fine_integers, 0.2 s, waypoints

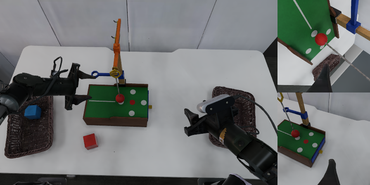R 226 -201 330, 76 32 -57, 39 -92 0, 61. L 347 161 256, 36 -67 -65, 71 -25 66, 70. Camera -20 -15 884, 48 -1 -88, -1 -100 1
22614,-20137,32997,-25766,-5215,-13535,6080,34747,16071,25590,19836,11121,-159,7030

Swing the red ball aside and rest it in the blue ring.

21346,-21005,31796,-25325,-5451,-13910,6212,35501,14100,22786,18462,13746,-2885,6996
